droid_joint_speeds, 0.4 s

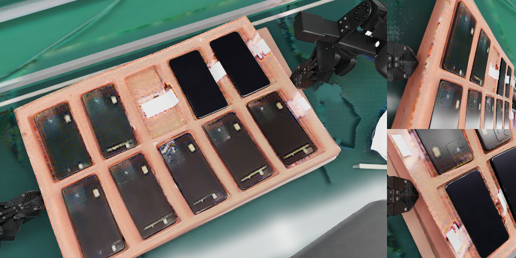R joints -7 -58 13 -110 0 49 66, 428 -341 86, 18 33 -93, 88 -48 0, 0. L joints -5 46 -10 -86 11 6 -66, 435 259 68, 27 -76 -59, -94 -34 0, 0. Camera 152 56 839, 34 -17 -93, -45 -89 0

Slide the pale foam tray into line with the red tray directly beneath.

[0.08, -0.04, -0.09, 0.20, -0.06, -0.34, 0.01, 1.00, -0.03, 0.14, -0.05, -0.13, -0.11, 0.26, 0.02, 1.00]
